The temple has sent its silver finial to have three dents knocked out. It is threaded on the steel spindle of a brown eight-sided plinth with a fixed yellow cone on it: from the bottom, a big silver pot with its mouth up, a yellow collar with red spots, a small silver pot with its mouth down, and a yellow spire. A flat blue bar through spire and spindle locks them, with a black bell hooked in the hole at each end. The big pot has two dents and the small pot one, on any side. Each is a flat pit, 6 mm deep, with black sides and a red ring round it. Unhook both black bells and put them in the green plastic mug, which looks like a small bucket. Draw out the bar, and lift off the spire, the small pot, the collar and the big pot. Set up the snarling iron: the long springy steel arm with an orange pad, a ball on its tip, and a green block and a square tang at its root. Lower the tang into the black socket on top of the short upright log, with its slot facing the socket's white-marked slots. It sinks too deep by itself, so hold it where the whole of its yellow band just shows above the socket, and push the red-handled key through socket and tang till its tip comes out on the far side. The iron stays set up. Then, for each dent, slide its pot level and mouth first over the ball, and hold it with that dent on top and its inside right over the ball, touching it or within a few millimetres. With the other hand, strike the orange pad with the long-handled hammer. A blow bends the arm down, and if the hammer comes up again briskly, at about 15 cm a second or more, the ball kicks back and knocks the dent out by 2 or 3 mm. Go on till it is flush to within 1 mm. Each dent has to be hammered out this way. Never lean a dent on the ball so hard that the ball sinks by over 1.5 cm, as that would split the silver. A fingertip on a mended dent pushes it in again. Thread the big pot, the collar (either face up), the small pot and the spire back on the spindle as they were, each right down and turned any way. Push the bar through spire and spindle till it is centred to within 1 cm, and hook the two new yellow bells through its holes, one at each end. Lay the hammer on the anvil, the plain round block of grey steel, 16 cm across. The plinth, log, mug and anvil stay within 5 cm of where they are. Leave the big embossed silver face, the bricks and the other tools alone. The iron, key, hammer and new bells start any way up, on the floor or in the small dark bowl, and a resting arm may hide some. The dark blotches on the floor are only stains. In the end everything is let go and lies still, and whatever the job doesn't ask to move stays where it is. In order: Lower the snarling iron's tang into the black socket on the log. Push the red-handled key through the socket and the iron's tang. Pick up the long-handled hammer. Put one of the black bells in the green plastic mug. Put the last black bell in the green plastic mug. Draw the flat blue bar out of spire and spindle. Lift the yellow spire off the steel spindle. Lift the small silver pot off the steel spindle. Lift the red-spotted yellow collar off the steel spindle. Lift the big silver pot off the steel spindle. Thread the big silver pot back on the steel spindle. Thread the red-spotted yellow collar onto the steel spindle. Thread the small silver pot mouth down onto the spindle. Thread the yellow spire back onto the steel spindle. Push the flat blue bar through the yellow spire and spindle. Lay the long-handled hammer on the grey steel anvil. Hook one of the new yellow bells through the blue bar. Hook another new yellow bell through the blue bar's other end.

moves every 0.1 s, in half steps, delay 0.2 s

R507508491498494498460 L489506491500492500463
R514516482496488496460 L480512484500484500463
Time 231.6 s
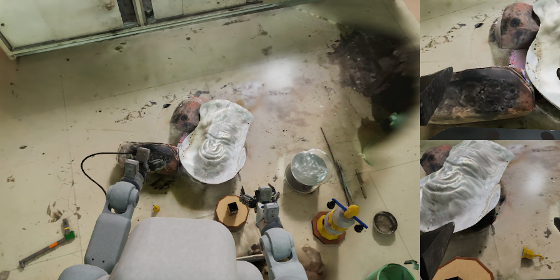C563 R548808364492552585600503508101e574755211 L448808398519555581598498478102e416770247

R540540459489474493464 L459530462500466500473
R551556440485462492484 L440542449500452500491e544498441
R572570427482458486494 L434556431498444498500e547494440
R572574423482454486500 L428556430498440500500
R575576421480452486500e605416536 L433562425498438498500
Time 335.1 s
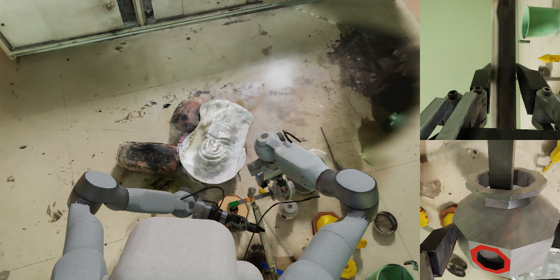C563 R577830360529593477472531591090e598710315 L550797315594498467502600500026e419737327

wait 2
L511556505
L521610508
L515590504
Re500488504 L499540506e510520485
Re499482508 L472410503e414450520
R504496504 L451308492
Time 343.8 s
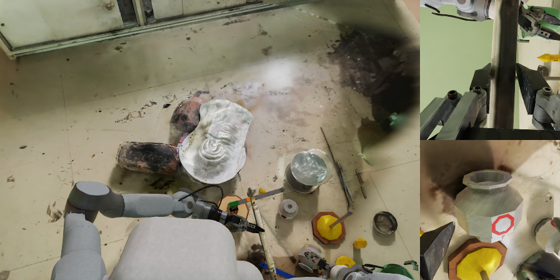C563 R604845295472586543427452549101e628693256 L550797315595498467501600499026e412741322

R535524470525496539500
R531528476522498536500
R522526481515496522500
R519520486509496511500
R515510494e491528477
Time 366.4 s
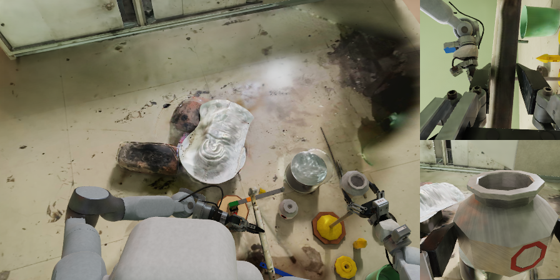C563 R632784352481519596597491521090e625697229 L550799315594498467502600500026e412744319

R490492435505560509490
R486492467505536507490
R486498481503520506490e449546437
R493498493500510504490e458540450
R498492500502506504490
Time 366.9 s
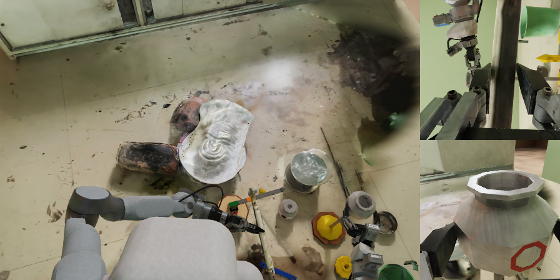C563 R634785336525518595597496475090e615700206 L550799315594498467502600500026e412744319

R497486508
R496494504
R498496502
hold
hold
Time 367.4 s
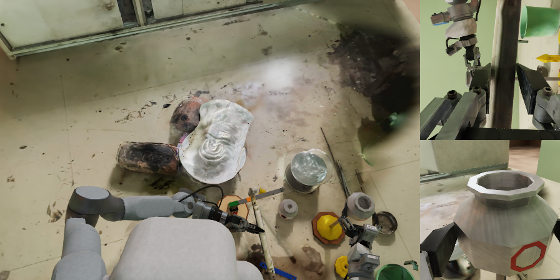C563 R634784336528518594596498472090e610706200 L550799315594498467502600500026e412744319

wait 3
R498504498
R495510494
R493522493e469538475
R497530492e460548470
R504530496
R502532500
R500538498e473544491
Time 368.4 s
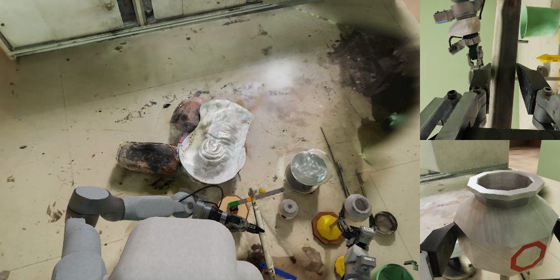C563 R633788335528517594596499472090e605713197 L550799315594498467502600500026e412744319

R500542496e464550488
R502560496
R496576498
R498562498e468554506
R496564496e460558505
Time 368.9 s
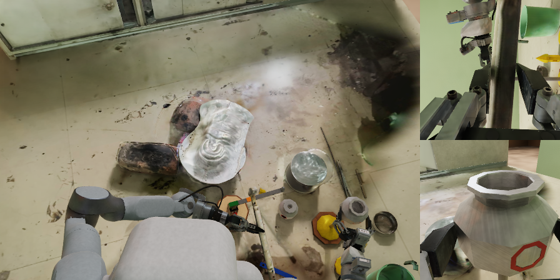C563 R634799335528517594596498472090e599724198 L550799315594498467502600500026e412744319

R498572498
R498564498
R496564496
R496572498e456560519
R498566496e451556516
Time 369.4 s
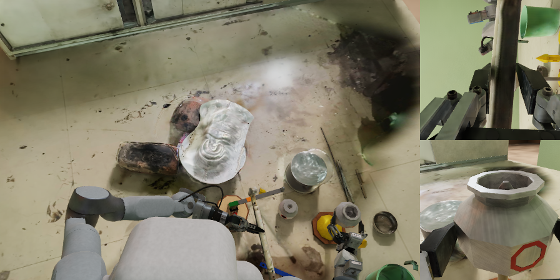C563 R633814335528517594596498472090e592737202 L550799315594498467502600500026e412744319

R498566496
R498572498
R498566496
R498560496e463542528
R498556496e459544529
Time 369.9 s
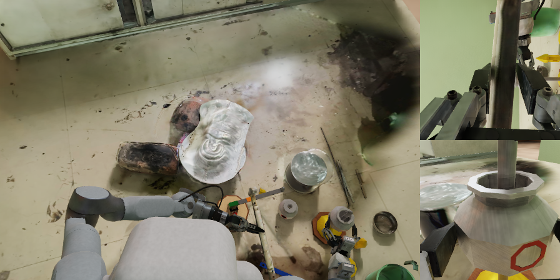C563 R633829335528517594596499472090e584749208 L550799315594498467502600500026e412744319

R498552496
R498542498
R498536498
R498530496e474522519
R498526496e470522516
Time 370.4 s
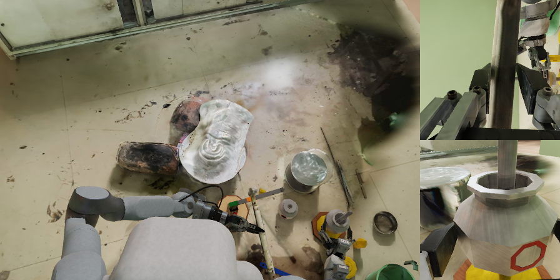C563 R633840335528517594596498472090e578756215 L550799315594498467502600500026e412744319

R500522498
R498516498
R498514498
R498516498e481514512
R498520498e478516515
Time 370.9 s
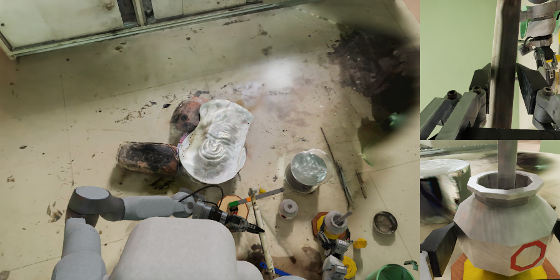C563 R633844335528517594596498472090e574760219 L550799315594498467502600500026e412744319

R500514496
R498506498
R498504498
R498504498
hold
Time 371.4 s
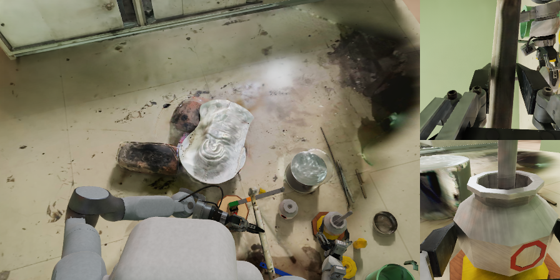C563 R633846335528518594596498472090e572762221 L550799315594498467502600500026e411744319

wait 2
R498502498498500500514 L487500506
R498502500498500500512 L471500509
R494496485500500502510 L442500517
R490496467 L422498519
R482492432e468488447 L412500524
R476486410e458480430 L412498524
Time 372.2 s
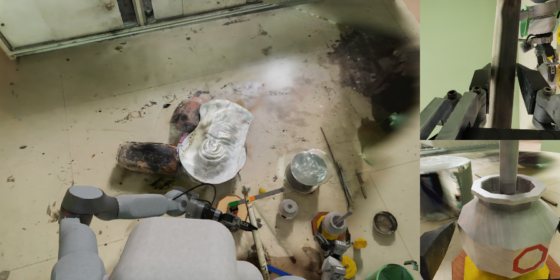C563 R632845332528518594596499472101e571760217 L540799318594498467502600500026e406741319

R495506390488508503500 L414498522
R515522386481516508500 L414498524
R525534384477520511500 L436500517e475470507
R527542384475522511500 L455502515e485474512
R530540390477522511500 L479500506
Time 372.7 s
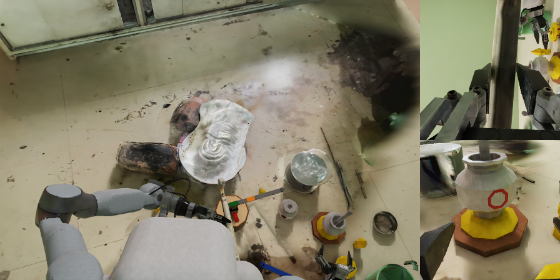C563 R632849306534530589593500464101e564754203 L519798324594498467502600500026e395735318

R526538394477520511500 L490504503
R519528423483514508500
R512518450488510503500
R506508479494504501500
R501504492 Le505492509
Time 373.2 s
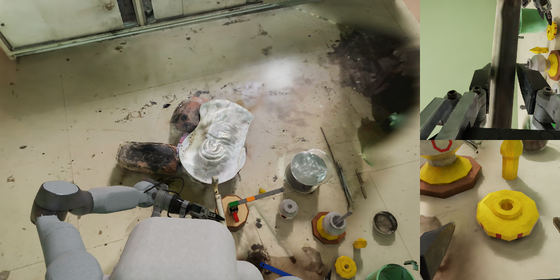C563 R638857285544546577587500450101e561748194 L516798325594498467502600500026e394732319

R502502496 Le505492509
R502502496
R504502496
R504502496
R502500496
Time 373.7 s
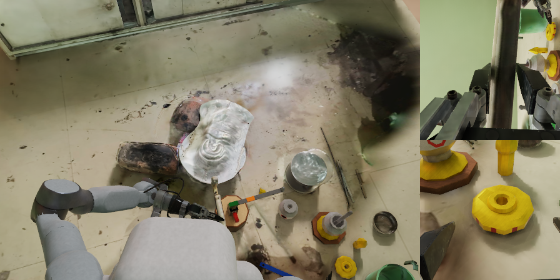C563 R638858284544547577587500450101e561748194 L516798325594498467502600500026e394731320

hold
hold
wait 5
R505506507
R510512517
R518520530
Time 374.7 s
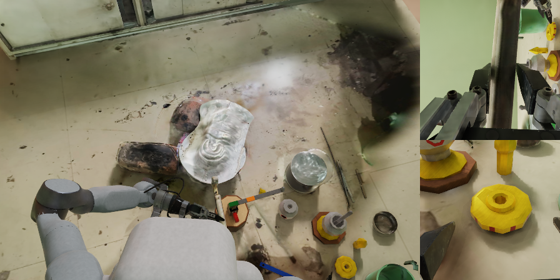C563 R638858284544547576587499450101e562749195 L516798325594498467502600500026e394731320

R518526536
R516526536
R514526535
R511522529e524514531
R509520523e521510526
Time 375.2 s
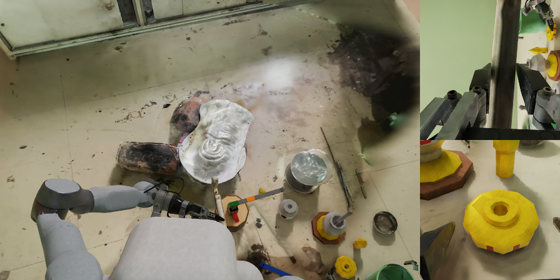C563 R643863292545547576587499450101e565753201 L516798325594498467502600500026e394731320

R505512511
R500506504
R498502500500500502460
R498502502500500502460
R498500502500500500460
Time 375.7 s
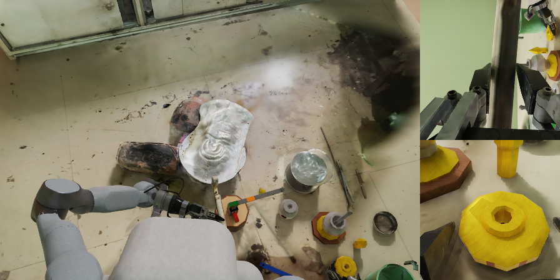C563 R645865294544547576587500450091e568755205 L516798325594498467502600500026e394731320

R500500500500500500460
R500500500500500500460
R498500500500500500460
R498484500
R500468500
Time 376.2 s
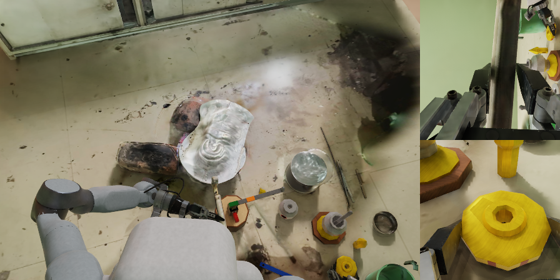C563 R645865294544547576587500450084e568754203 L516798325594498467502600500026e394731320

R501428508502502500490
R502398514504504500490
R497372530506508497490
R494366539504512498490
R489360548504512498490e494444448
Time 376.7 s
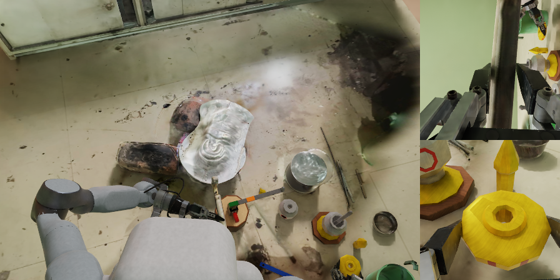C563 R644849295547549573584500446084e566746194 L516798325594498467502600500026e394731320

R492358549506512497490e501448456
R486362554504510498490
R486362556504512498490
R485364562506514497490
R485368566506514499490e508498501
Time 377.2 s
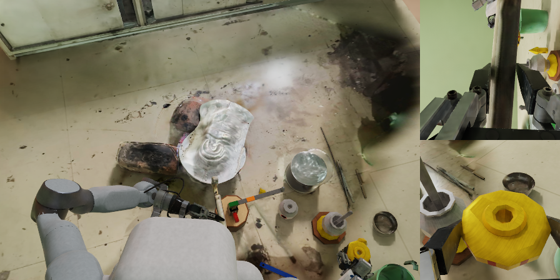C563 R642818304556549566577499436084e565737185 L516798325594498467502600500026e394731320

R483374578506514499490e520514518
R482376589506512495490
R473420602506512497490
R470462610506512499490
R478494585504508500490
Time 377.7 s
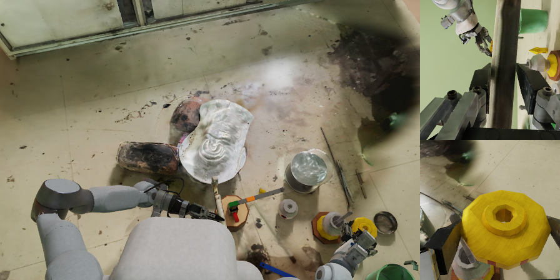C563 R639793321566548557566499425084e566742190 L516798325594498467502600500026e394731320

R488506554502506500490e518536552
R498510518e515510522
R499498510
R504496502
R504494502
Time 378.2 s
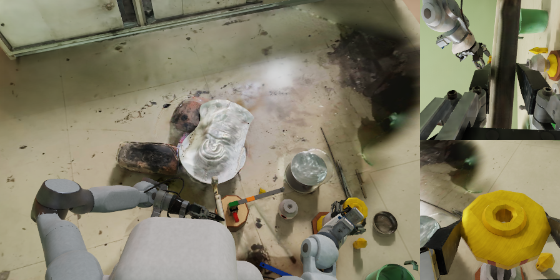C563 R635794333568548555563500422084e568753202 L516798325594498467502600500026e394731320

R502494502
R502494504
R502494502
R502496502
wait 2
R500504500
R500510500498500498490
R500524498
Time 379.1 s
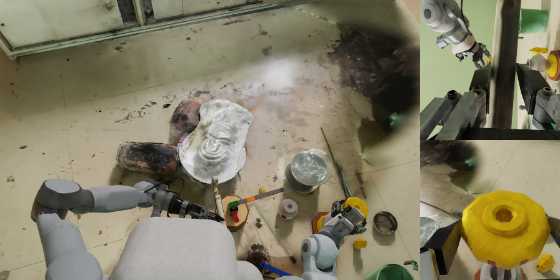C563 R636793333569547555562500422084e569753203 L516798325594498467502600500026e394731320

R498530498
R498534500
R498534500
R498538498e508498503
R498542498e508498503
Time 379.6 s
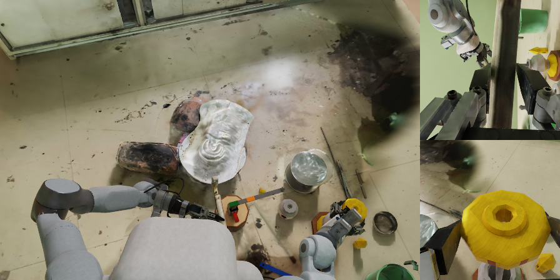C563 R636799334569547555563498422084e569753203 L516798325594498467502600500026e394731320

R498560498
R495586494
R493576491494500503490
R500556498
R500566500
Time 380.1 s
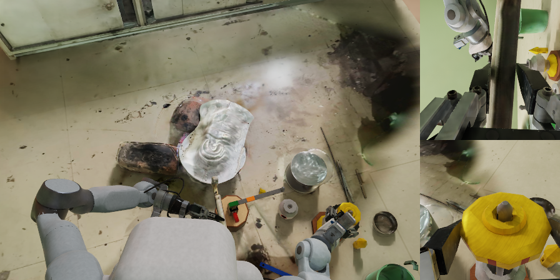C563 R635812333569547554563498422084e569754205 L516798325594498467502600500026e394731320

R500560498
R500552498
R500548500e510504513
R500546500e512504513
R500536500
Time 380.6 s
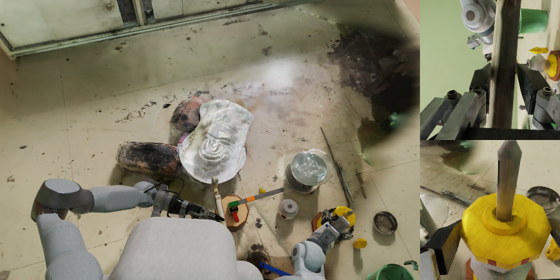C563 R635824333569547554562498422084e568757208 L516798325594498467502600500026e394731320

R500528500
R500524500
R500520500
R500518500
R500518500
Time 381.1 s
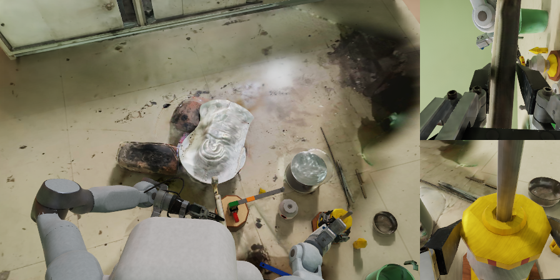C563 R635831333569547554562498422084e569758210 L516798325594498467502600500026e394731320

R500520500
R500518500e511500505
R500510500e510498503
R500504500
hold
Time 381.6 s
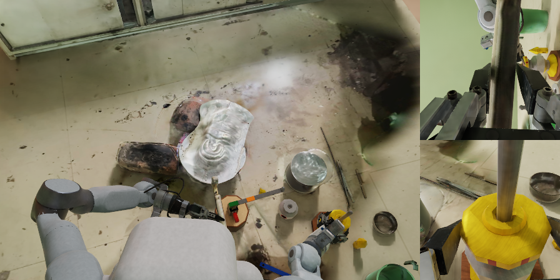C563 R635834333569547554562498422084e570758211 L516798325594498467502600500026e394731320

hold
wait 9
R500504500500500502518
R500504500500500502518
R500502500500500500516
R500504496498500500506
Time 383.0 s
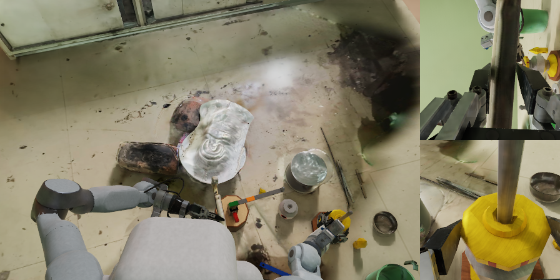C563 R636834334569547555563499422096e570758211 L516798325594498467502600500026e394731320

R498504496
R498504496
hold
R489494489
R478486482
R450470467498498500500
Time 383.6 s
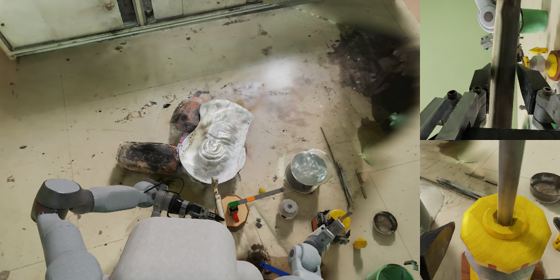C563 R635833333569547554562498422101e570757210 L516798325594498467502600500026e394731320

R431456458496498500500
R408452468478494503500
R396448486462488502500e508486485
R389442511456482501500e518504516
R389450517452480501500
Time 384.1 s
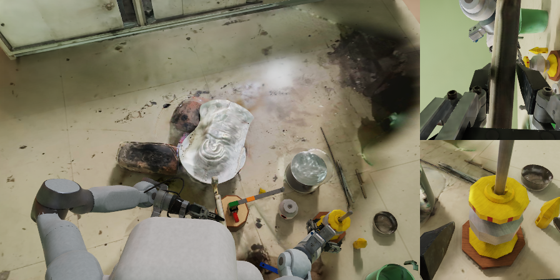C563 R618825323568557547565485425101e568753203 L516798325594498467502600500026e394731320

R393486536478470501500
R396526544500460502500e556484512
R428574524520460502500e571458488
R460592523541464503500
R478610504541468503500
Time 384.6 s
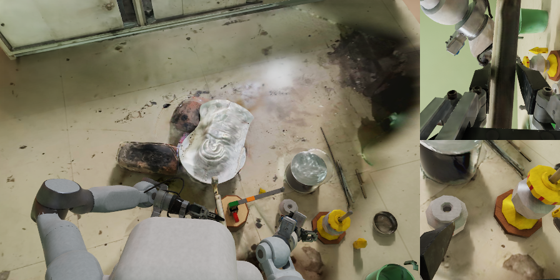C563 R593825333554561558582477448101e574754207 L516798325594498467502600500026e394731320

R485610506543470503500
R489604507538472502500
R491598505534474500500
R494572503524482499500
R500552498512490499500
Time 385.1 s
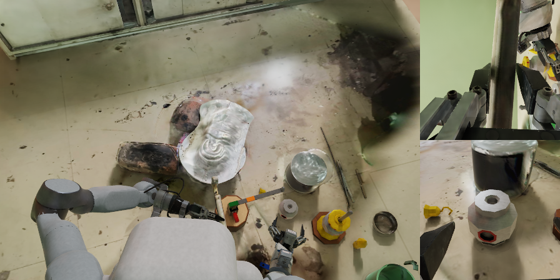C563 R586846339530531590595499468101e577753210 L516798325594498467502600500026e394731320

R500526500504496500500e475518513
R500512498e480508500
hold
hold
hold
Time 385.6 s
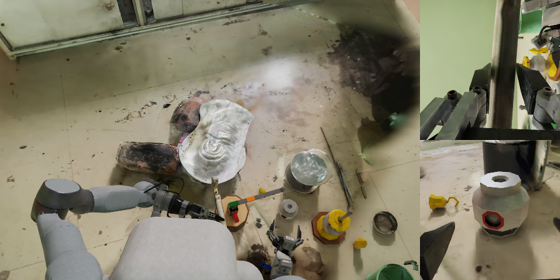C563 R586853338527526593596500472101e573759216 L516798325594498467502600500026e394731320

hold
R502504514
R507508527
R513510545
R514512551502498500500
R514514551e478522537
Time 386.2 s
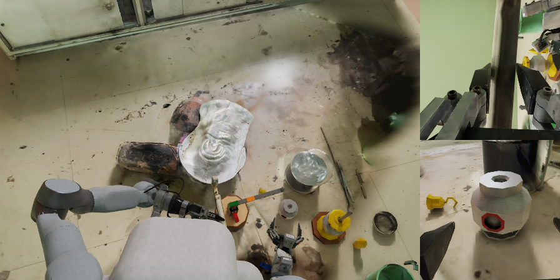C563 R587854343527526593596500473101e572761219 L516798325594498467502600500026e395731321

R513516545e476522535 Le505490511
R516514536 Le505488511
R516510532
R508506517
R503502506
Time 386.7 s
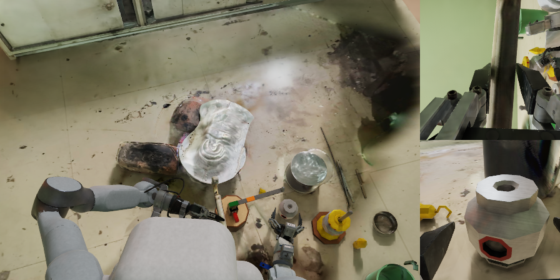C563 R590857354526526593596500474101e569765227 L516798325594498467502600500026e395730322

R500502500498500502460
R500500500500500502460
R500496502500500500460
R502498502500500498460
R502498502500500500460
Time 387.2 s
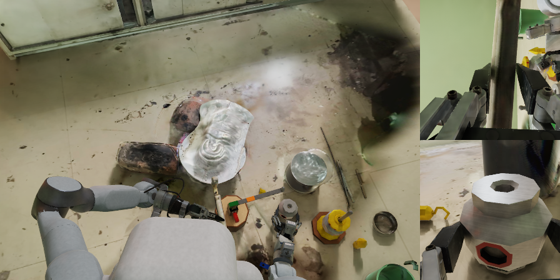C563 R590858354526526593596500473078e569765228 L516798325594498467502600500026e395730322

R502498502502500500460
R502482502
R498466502
R506438503495504509490
R517422504488508519490e526462433
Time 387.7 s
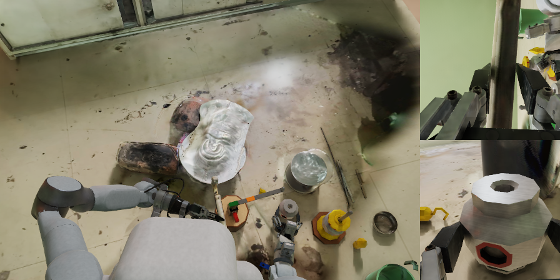C563 R591856354526527593596500473078e571763225 L516798325594498467502600500026e395730322

R527414511483512530490e531460438
R532422514476516539490 Le505492509
R538428514475518541490 Le505490511
R540430516473518543490
R538436518471518544490
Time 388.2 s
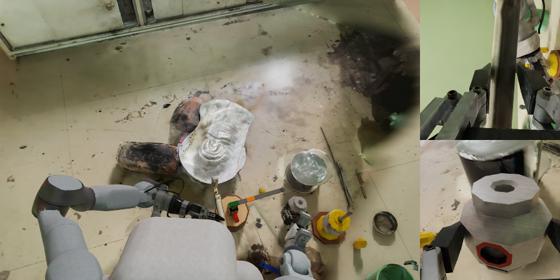C563 R599843353525555580588520458078e579756216 L516798325594498467502600500026e396729323

R537432524473518541490
R526430533473518541490 L514500496
R522432536473520541490 L527502493
R509438541473520541490e548506599 L558502481
R497448543471520544490e577480606 L581502473
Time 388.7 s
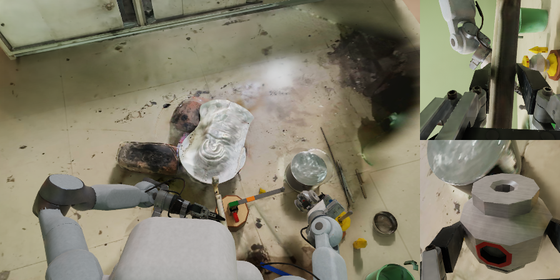C563 R605831355507584554566536435078e586756226 L518798325594499467501600500026e398730323

R484470534465518542490 L593500467
R466486536467518542490 L593502469
R455498531471518542490e531482599 L589506472
R457502529472518537490e536470586 L588506474
R481506514476512523490 L564504481
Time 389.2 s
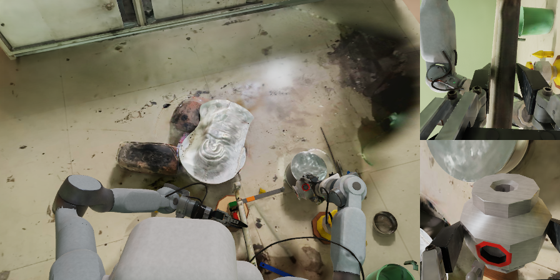C563 R595824363476592530537537415078e594756251 L540799318594498467502600500026e409736325

R485504512486506516490 L543502487
R493504505495504509490e516484516 L518506498
R494502505e516486502 L508502499
R504502498
hold
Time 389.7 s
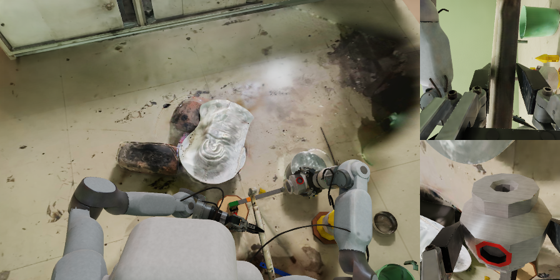C563 R592825365466592522527531409078e599752262 L550800315594498467502600500026e416739325

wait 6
R492500497 L498500500
R485500496498498500490
R473498493e523478493
R463496492e531474488
R460498484
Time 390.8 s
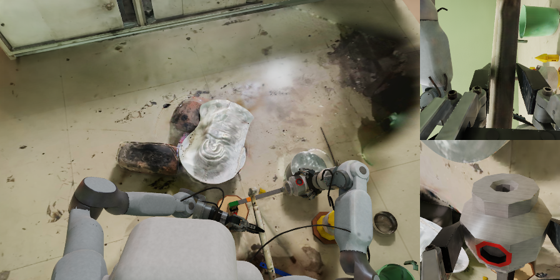C563 R589825365465592521526531408078e600750260 L550800315594498467502600500026e416739325

R454500485
R463498492e511490493
R469502493e514486496
R477504491
R477504493
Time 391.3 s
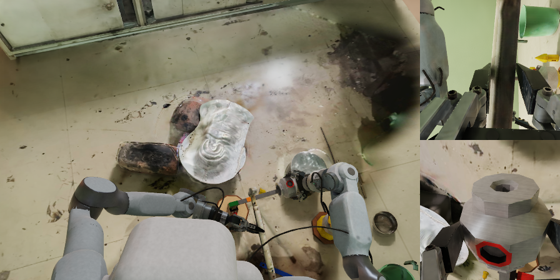C563 R581825362466592520527530409078e604747257 L550800315594498467502600500026e416739325

R479502496 Le493508493
R484502498 Le493508491
R486506498e504496502
R486510498e504496504
R490510497
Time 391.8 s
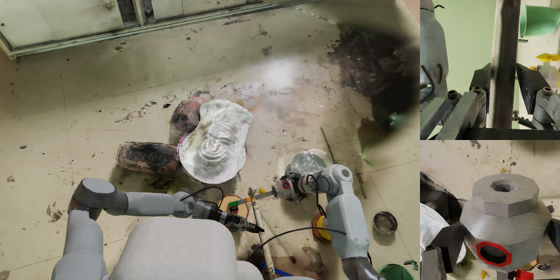C563 R577826361466592520527530409078e604747256 L550800315594498467502600500026e416740324

R492506499
R494504499
R494502499
R494500501
R494500501
